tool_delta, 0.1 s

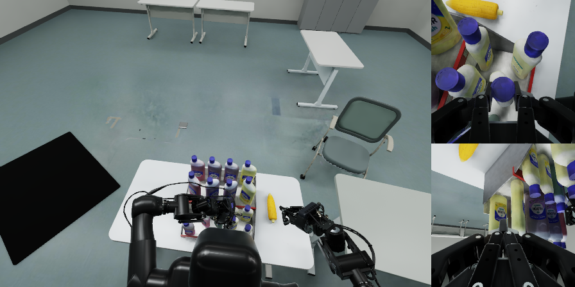R 344 914 377, -41 62 67, -85 0 -52, 0. L 114 1032 365, 56 82 9, 15 1 -99, 31. Camera 1223, 2 76 65, 100 -3 0

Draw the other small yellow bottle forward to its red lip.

R500500500500500500500 L497512497500500500480
